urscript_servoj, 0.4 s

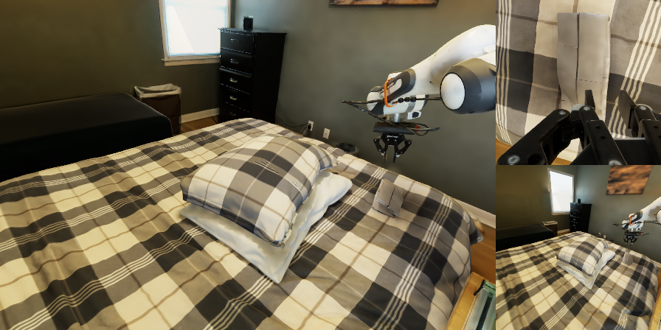R joints -24 49 -25 -78 9 119 26, 513 496 236, 7 -19 -98, -27 94 -20, 30. Camera -544 190 712, 57 64 -51, 77 -64 6
servoj([-0.4232, 0.8479, -0.4449, -1.3605, 0.1615, 2.0683, 0.4528])
rq_move(167)

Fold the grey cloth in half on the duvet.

servoj([-0.4245, 0.8477, -0.4455, -1.3590, 0.1639, 2.0619, 0.4543])
rq_move(168)
